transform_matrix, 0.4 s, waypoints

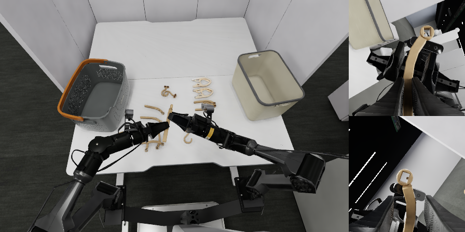R 204 34 407, 32 89 32, 59 8 -80, 34. L 174 60 393, 34 -93 -10, -32 -22 92, 10. Camera -117 46 993, 48 -3 -88, -6 -100 0
right matrix: 0.741 0.590 0.322 0.204 -0.449 0.078 0.890 0.034 0.500 -0.804 0.322 0.407; gripper: 0.034
left matrix: 0.882 -0.321 0.344 0.174 0.285 -0.217 -0.934 0.060 0.374 0.922 -0.100 0.393; gripper: 0.010

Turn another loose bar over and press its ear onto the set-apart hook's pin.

right matrix: 0.740 0.590 0.323 0.204 -0.447 0.073 0.891 0.035 0.502 -0.804 0.318 0.405; gripper: 0.000
left matrix: 0.884 -0.321 0.339 0.174 0.281 -0.215 -0.935 0.060 0.373 0.922 -0.100 0.393; gripper: 0.000
